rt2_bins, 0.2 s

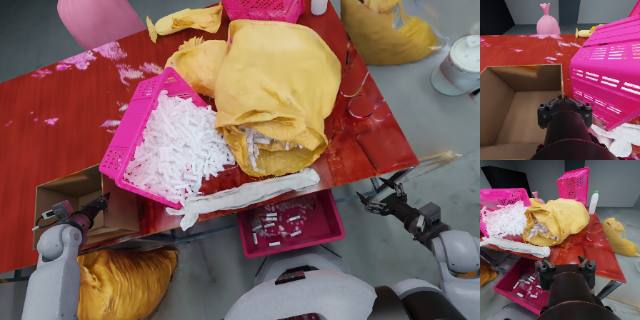R 304 -316 152, 79 25 -56, 29 -96 -3, 90. L 521 616 196, 66 3 -75, 4 -100 0, 6. Camera 158 -30 1056, 37 12 -92, -22 -95 -21

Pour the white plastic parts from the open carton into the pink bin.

0 128 128 128 128 128 128 0 128 127 128 128 128 128 254
